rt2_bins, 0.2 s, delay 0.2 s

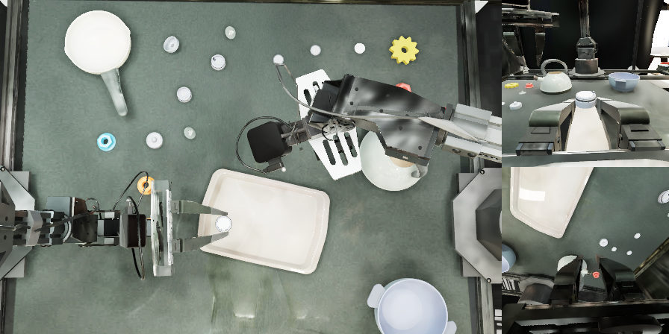R 138 -115 130, 0 -1 -100, 94 33 0, 22. L 1 42 96, 1 -100 8, -100 -1 0, 24. Camera 7 17 856, 11 -3 -99, 0 -100 3

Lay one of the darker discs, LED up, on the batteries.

0 141 113 122 128 128 99 146 128 128 128 128 128 128 179
